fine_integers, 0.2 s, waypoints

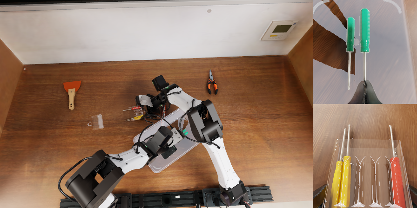R 419 103 15, -15 75 -64, 98 19 -1, 75. L 239 -39 41, 33 -53 -78, -85 -52 0, 1. Camera -1 55 940, 45 -3 -89, -5 -100 1
41859,10337,1513,-15157,-18244,-6895,7491,23932,-3893,4096,23510,-13146,8315,111

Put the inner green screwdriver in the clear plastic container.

41834,10333,1531,-15148,-18232,-6895,6048,22902,-2824,1315,23857,-13306,7668,0
